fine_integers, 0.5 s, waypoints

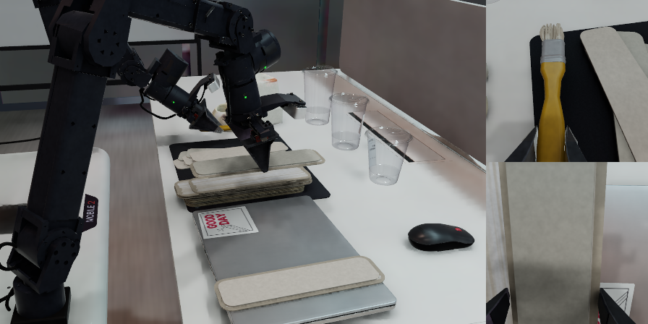R 348 -71 110, 25 2 -97, 7 -100 -1, 69. L 334 284 43, 80 -12 -59, -15 -99 0, 22. Camera 143 -899 475, 19 90 -40, 98 -21 0
34777,-7057,11018,-31006,-1033,-3894,6916,33429,28421,4299,27347,-2041,13928,2160

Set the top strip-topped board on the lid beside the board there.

34868,-8193,11234,-31039,-1292,-3785,6268,33426,28332,4317,27291,-1968,13955,0
